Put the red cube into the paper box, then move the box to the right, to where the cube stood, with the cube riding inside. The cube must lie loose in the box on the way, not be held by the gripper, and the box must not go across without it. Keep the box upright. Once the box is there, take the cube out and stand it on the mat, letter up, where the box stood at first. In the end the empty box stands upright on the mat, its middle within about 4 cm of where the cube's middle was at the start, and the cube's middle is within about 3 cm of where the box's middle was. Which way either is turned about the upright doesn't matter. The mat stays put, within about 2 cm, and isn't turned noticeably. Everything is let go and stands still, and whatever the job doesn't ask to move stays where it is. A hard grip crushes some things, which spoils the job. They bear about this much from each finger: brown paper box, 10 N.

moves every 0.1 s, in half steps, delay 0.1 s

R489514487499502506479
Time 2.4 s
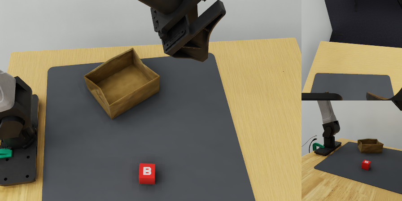C555 R518609355577563510514499401073

R476526476498504513479
R462544460496506521490
R451560450495506527509
R444574447495506531500
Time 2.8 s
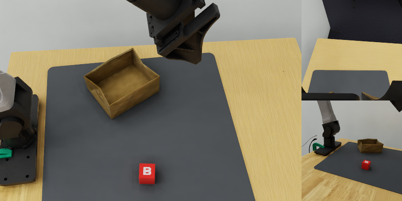C555 R516611351574567508511499401054

R454568463498502526500
R455568466500502527500
R448570462499502529500
R439580453499504533500
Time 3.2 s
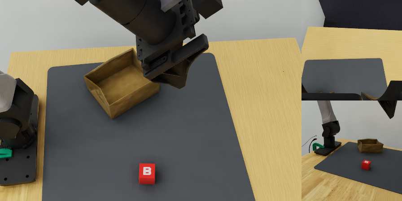C555 R510618344566575504507499400051

R450566465500502527500
R450566465500502527500
R446568461501502530500
R434580453501504534500
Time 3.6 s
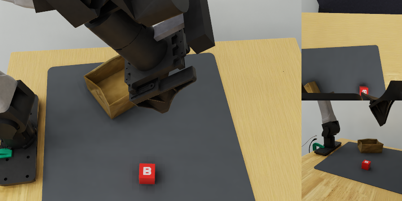C555 R503625337557582501504498400051

R448566466501502530500
R450572470502500530500
R453576469503500529500
R448584466503502533500
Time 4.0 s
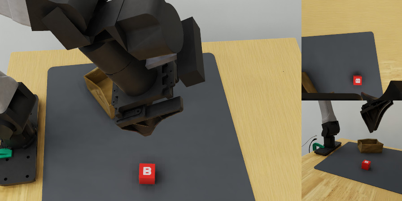C555 R497632330549587498501498400051

R451578473504502531500
R463560485504500522500
R471556494504498518500
R480556499503498515500
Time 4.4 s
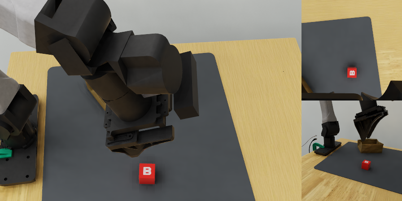C555 R492639326540592497499498400051

R484556501504500513500
R481556502506500514500
R481552502506500514500
R481550502504500513500
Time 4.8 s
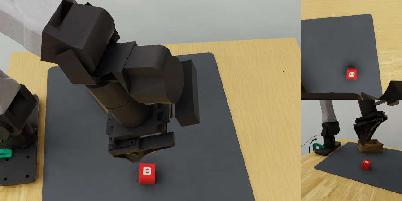C555 R493643325539592498500498400051

R481548502504500513500
R479548502504500513500
R479544502504500513500
R479538502504500513500
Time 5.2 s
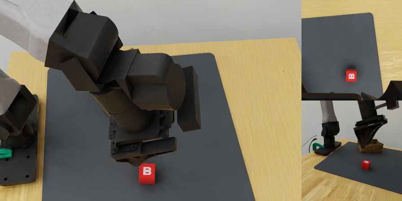C555 R493646325539592498500498400051

R479534502504502513500
R479532502505502512500
R479530502505502512500
R479532502505502512500
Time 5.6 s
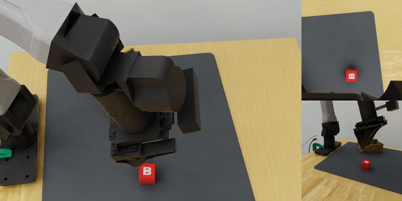C555 R493647325538592498500498400051

R483526503503500511500
R490514502502500505500
R497504501
hold
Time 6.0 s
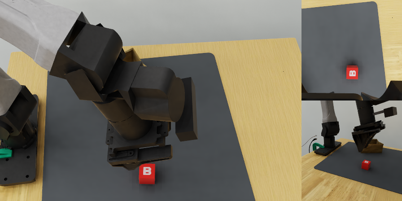C555 R491650325534594499499499400051

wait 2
R504514497
R508530493
R512550490
R514564491503502504500
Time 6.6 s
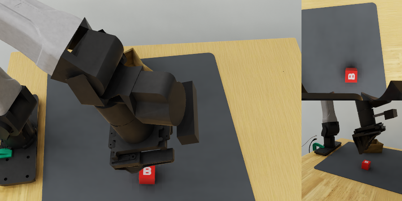C555 R492653324535594499499499400051

R513566496
R513562500
R511546501
R507534504
